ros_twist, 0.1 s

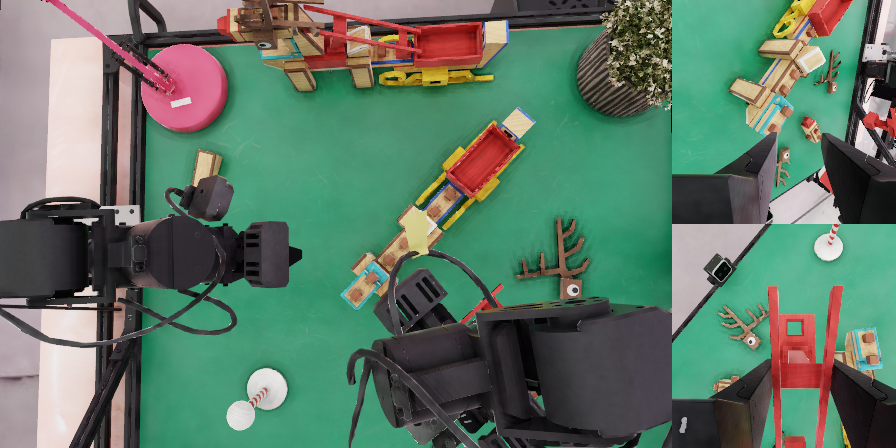R -110 -49 287, -31 31 -90, 77 63 -5, 34. L 5 116 251, 1 -64 -76, 1 -76 64, 28. Camera 13 -20 822, 5 13 -99, 0 -99 -13

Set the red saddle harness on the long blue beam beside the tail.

right_twist: {linear: {x: 0.244, y: 0.054, z: -0.061}, angular: {x: 0.09, y: 0.03, z: 0.25}}
right_gripper: {position: 0.020}
left_twist: {linear: {x: 0.000, y: 0.000, z: 0.000}, angular: {x: 0.00, y: 0.00, z: 0.00}}
left_gripper: {position: 0.028}
